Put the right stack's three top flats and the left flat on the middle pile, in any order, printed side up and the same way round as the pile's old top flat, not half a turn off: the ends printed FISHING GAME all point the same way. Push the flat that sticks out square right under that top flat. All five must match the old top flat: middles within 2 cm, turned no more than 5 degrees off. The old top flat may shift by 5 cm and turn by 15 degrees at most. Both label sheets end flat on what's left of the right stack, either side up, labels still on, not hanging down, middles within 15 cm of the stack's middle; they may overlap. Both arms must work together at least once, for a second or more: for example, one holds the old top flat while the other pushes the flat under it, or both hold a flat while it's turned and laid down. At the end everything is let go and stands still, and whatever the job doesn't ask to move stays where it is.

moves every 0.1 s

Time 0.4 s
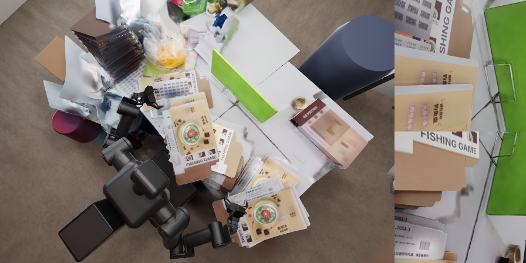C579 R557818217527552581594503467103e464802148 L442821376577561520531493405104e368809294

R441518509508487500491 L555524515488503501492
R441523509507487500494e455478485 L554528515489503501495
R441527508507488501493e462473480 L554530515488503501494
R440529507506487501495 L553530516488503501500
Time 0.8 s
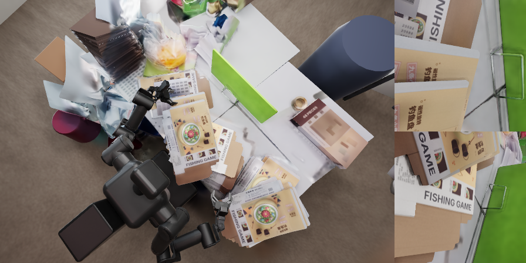C579 R537824221514543589599502484095e448797144 L461832381576564508528479406097e381808308

R440529508507487501493 L552529515488503501494
R441527509507488501495e483481489 L550529515489503501500
R441527509507488501493e492481485 L540529512492502500500
R439528508506486501495 L531529508494501500500
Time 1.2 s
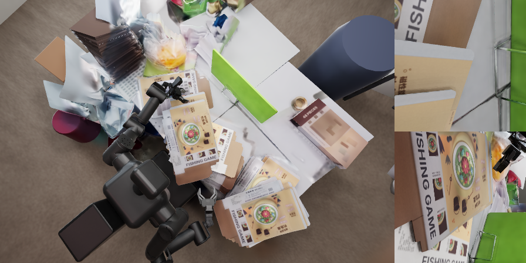C579 R510835226494531595600501506086e440790141 L481846388576565495525465410091e399803319

R442528509506487501494 L518524504496500501500
R447527509507488501500e506498495 L510515502
R458527507505492501500e514499492 L504507501
R466529504503494501500 L502503500
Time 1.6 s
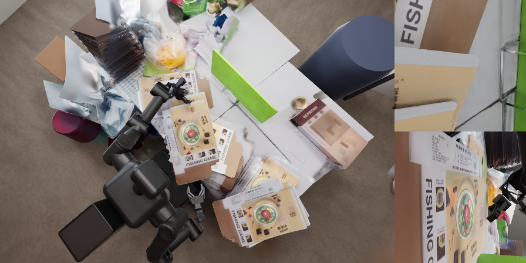C579 R490846229480524595598500520081e442789140 L485852388575566493525462411091e404801321

R478522504502497501500
R489516503e514502495
R496508502e514498491
R496504499
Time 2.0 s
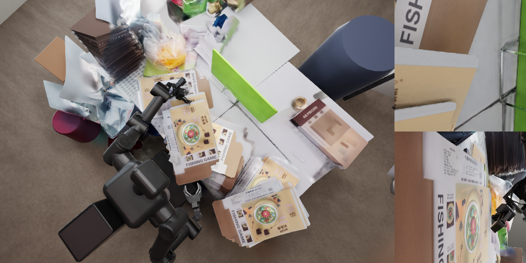C579 R486851230479522595598500522081e445790139 L485852388575566493525462411091e404801321

hold
hold
hold
R500500502 L500500498
R499500504 L500500496
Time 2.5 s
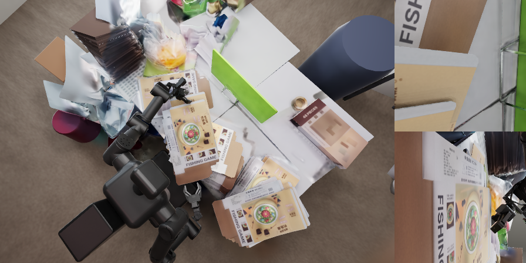C579 R486851230479522595598500522081e445790139 L485852388575566493525463411091e404801321

R499500505e509498494 L500501494
R499499506e511497492 L499501495
R497499503 L499501497
R498499503 L499500498
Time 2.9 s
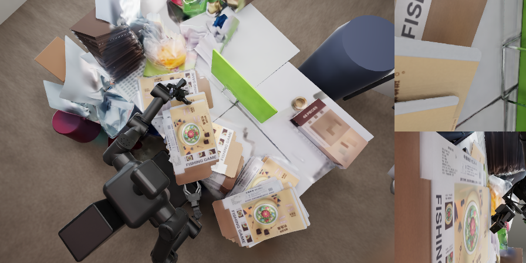C579 R485851232479522595598500522081e448790137 L485852386575566493524463411091e404802320

R499499504 L499500496
R498499505 L499500495
R499499506e507499496 L499501495
R499499504e508498495 L499501496
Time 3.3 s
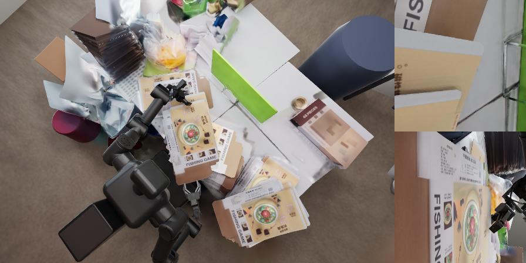C579 R485851233479522595598500521081e449790137 L486852384575566493524463411091e403803318

R499499501 L499500496
L499500495
L500500495
L499501497
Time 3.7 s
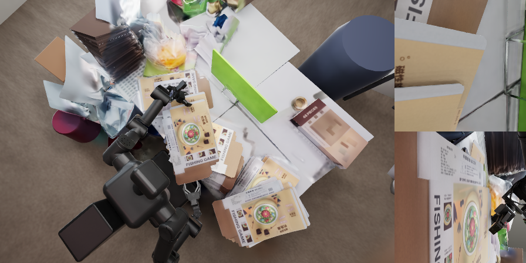C579 R485851234479522595598500522081e450790136 L486852382575566493524463411091e403804317

L499500498
L498500497
L498500495e492501499
L498500495e492501499
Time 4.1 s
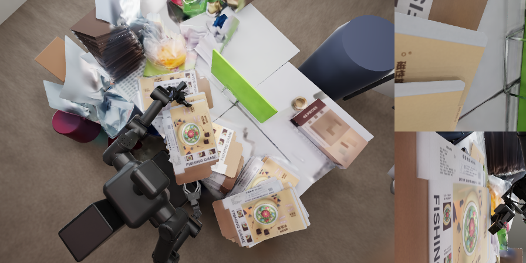C579 R485851234479522595598500522081e450790136 L486852381575566494525463411091e401804316

L498501495
Re505498497 L499501494
Re505498497 L499501493
L499500493
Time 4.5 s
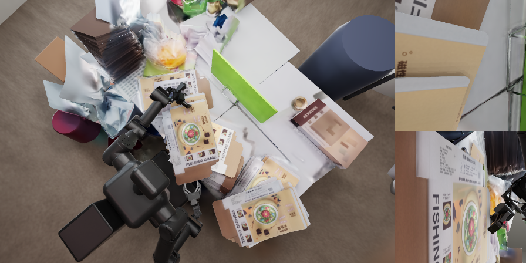C579 R485851234479522595598500522081e451789136 L485852380575566494525463410091e400805316

L499500493
L499500494
L499501494
L499500494
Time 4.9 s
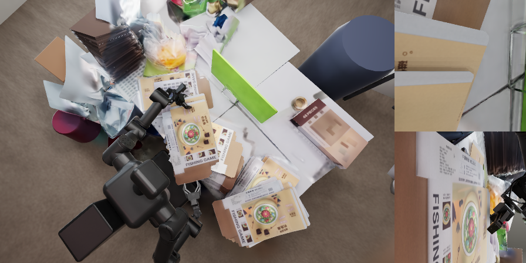C579 R485851234479522595598500522081e451789136 L485852377575566494525463410091e399806314

L499500494
L499500494
L498500494
L498500494e493501499
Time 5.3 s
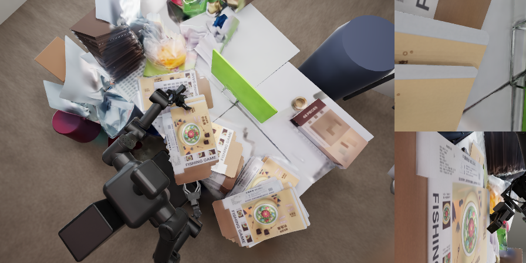C579 R485851234479522595598500522081e451789135 L485852375575566494525463411091e398807313

L499500494e492501499
L498501494
L499501493
L499501493
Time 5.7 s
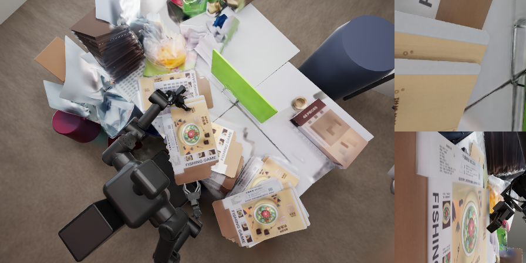C579 R485851234479522595598500522081e451789135 L485852374575566494525463410091e396807312

L499501493
L499500493
L499500494
L499500494
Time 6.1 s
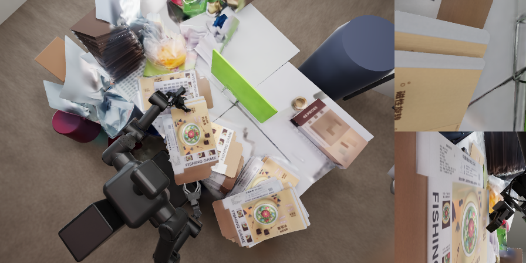C579 R485851234479522595598500522081e451789135 L484852372575566494525463410091e396808311

L499500494
L499500493
L499500494
L499500494
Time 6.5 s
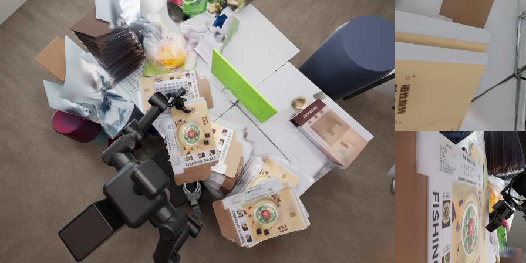C579 R485851234479522595598500522081e451789135 L484852370575566494525463410091e395809309

L499500494e493500499
L498500494e492500499
L497501494
L499501493
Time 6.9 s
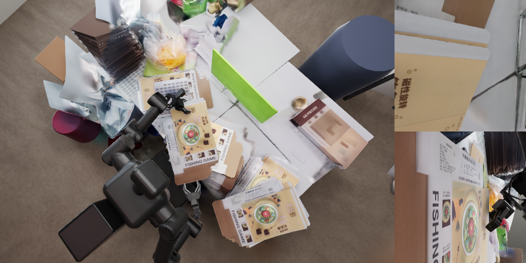C579 R485851234479522595598500522081e451789135 L484852368575566494525463410091e393809309

L499500493
L499500493
L499500493
L499500493
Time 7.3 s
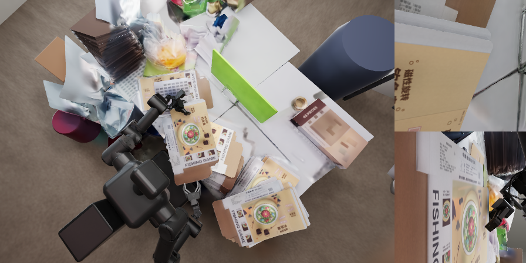C579 R485851234479522595598500522081e451789135 L484852366575566494525463410091e393810307

L499500495
L500500497
L500501497
L500501497
L500501497
L500500497
L500500498
L500501498
L500501498
R502498494499500499500 L499499502
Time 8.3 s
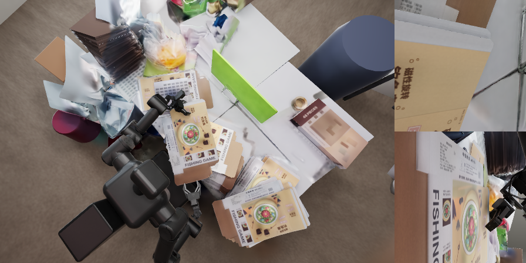C579 R485851233479523595598500522082e450788135 L484852365575566494525463411091e392810307

R504496488498501498500 L498498505
R512491475493508491494 L491487510
R519488465489513486494 L486476511
R521488459486516483491 L482468505504501499500
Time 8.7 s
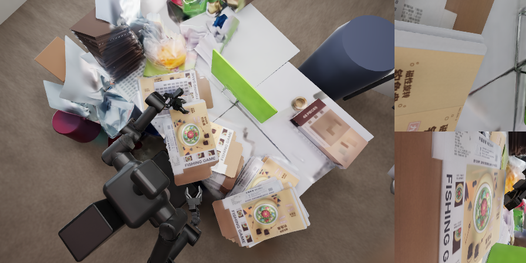C579 R491848223496535593599487510076e443778131 L480846367575566493524462411091e389809308

R523490458484519481494 L479467496506501498500
R522494458484520481493 L477476485515503498493
R522497458484520480495e470463501 L476484479523505497493
R523498459484520480493e477466502 L474492470527507497489
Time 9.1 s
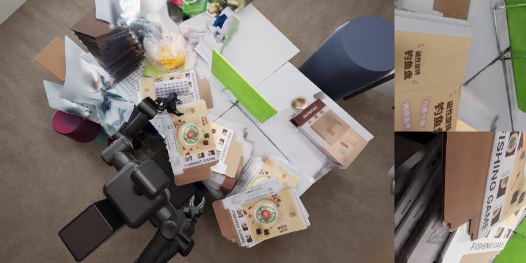C579 R502846206536551578589457487067e428764132 L472836360578562504517485403084e375810298

R519499460483518482495 L473496467529507497492
R521499460484519481494 L473498464529507498489
R523498460484519480500e477489516 L473499463529507498492
R523498460484520480493e490490506 L474499463529508497489
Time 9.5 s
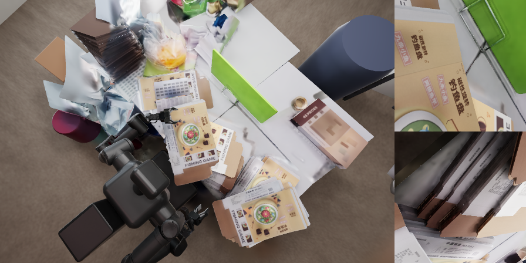C579 R512846188570551549566428479060e417759138 L462833347583551522507530405071e354805278

R520498463485519481495 L473500462529507498493
R520499464485518482493 L473500463529507498490
R521499464485519481495e503515502 L475499462528508498493e464462478
R521499464485519480493e507523502 L474502463528508498489e470463485
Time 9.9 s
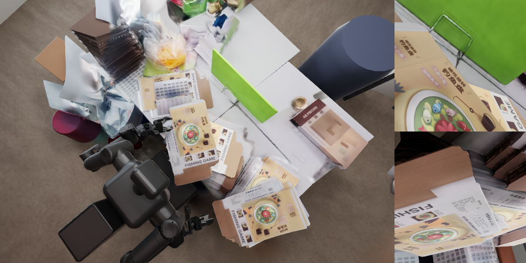C579 R521844171593534515536408484052e417762140 L453830332588533533501569427060e339791264

R520501466485518481495 L475501461528509498492
R521503467487516482495 L477502462528508498489
R521505468489515484500e515539509 L479501464528507498493
R516507476492510490500e518527500 L489505465525507498493
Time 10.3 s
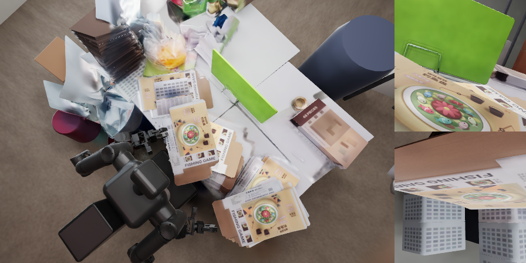C579 R529845156599510488510401497047e420775144 L445830317593515533498593463048e333782258

R511508487496505495500 L499507465523506498500e499495493
R505505494499502498500 L511509464521506497500e504504496
R503501498e513499487 L519512463519506498500
Re516496482 L519510473513504498500
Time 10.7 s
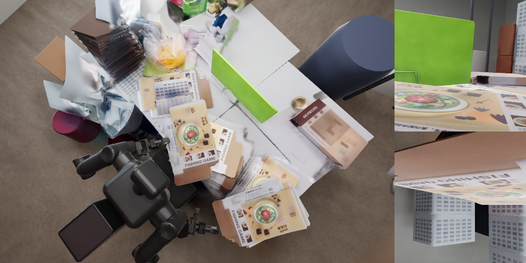C579 R531847153598507484506400499047e425778141 L449834303596503528499600493045e335783254

R501499503 L515507481509503498500e505510504
L508503491505501498500e500505509
Re504498496 L503501495
Re506498494
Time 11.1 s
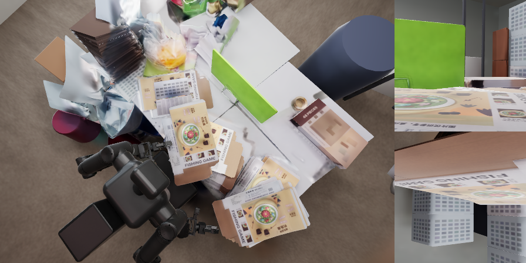C579 R531847154599507485507400499047e427777139 L452835299596499528501600499045e337785255

hold
hold
hold
hold
